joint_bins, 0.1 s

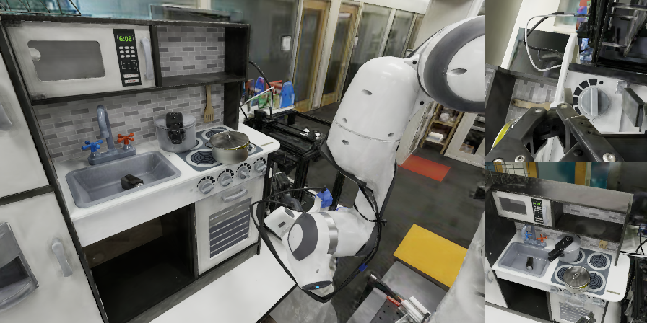R joints 15 20 6 -154 -130 81 75, 536 -19 463, 85 -49 19, 10 -19 -98, 54. Camera 91 531 904, 65 -59 -48, -65 -76 5

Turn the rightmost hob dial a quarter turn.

127 128 128 128 128 128 128 155
